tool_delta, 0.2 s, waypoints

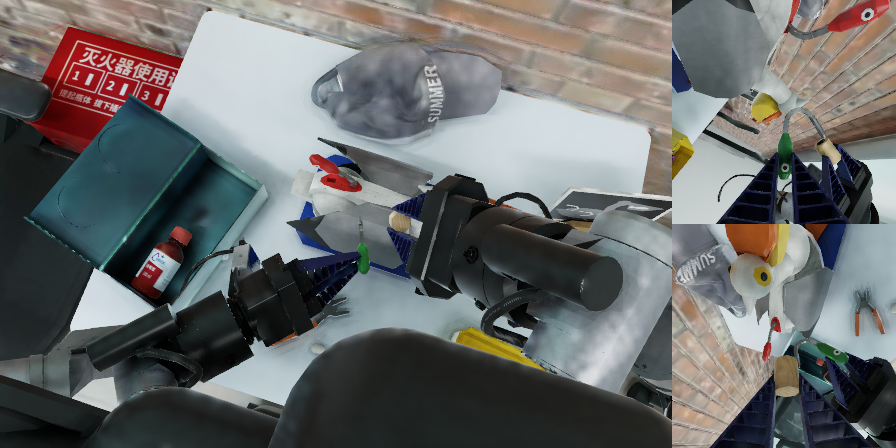R 71 619 169, -35 83 43, -25 36 -90, 23. L 22 688 136, 85 8 52, -22 -84 50, 15. Camera 872, 0 97 26, 100 0 0

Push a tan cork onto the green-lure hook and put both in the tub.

R479511504505499496477 L500500500500500500485
